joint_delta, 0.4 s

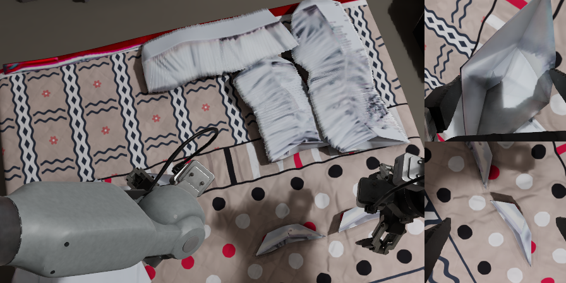R joints 86 25 -161 125 64 -20 -12, 290 -272 118, 14 27 -95, 88 -48 0, 100. L joints -37 -78 109 -105 -117 26 -42, 449 47 61, 38 4 -92, -79 -49 -35, 84. Camera 150 42 1137, 32 -11 -94, -32 -95 0

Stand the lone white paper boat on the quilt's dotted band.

R500500500500500500500501 L527495478430502491427499
